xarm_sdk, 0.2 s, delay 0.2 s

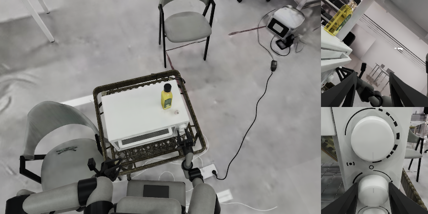R 420 -130 183, 95 32 2, 32 -95 0, 39. L 201 170 313, 54 -74 40, -76 -23 61, 43. Camera 61 -28 1296, 41 2 -91, 7 -100 0
right.set_servo_cartesian([419.5, -130.1, 183.5, -13.6, -88.9, -147.7])
right.set_gripper_position(371)
left.set_servo_cartesian([200.7, 169.9, 312.8, 57.0, -43.3, 60.0])
left.set_gripper_position(405)

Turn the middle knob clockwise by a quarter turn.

right.set_servo_cartesian([418.1, -127.5, 179.1, -89.5, -45.4, -70.8])
right.set_gripper_position(265)
left.set_servo_cartesian([208.7, 163.5, 294.0, 61.9, -29.9, 64.5])
left.set_gripper_position(417)
